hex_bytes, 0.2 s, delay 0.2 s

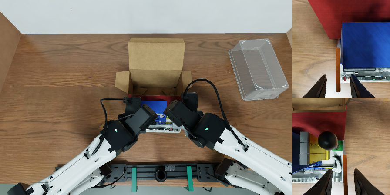R 137 658 191, 2 85 52, 100 0 -4, 26. L -60 668 181, 0 85 53, 100 2 -3, 29. Camera 820, -2 93 37, 100 2 0

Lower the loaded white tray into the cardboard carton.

8007FC800800800800B77800800800800800800AD7
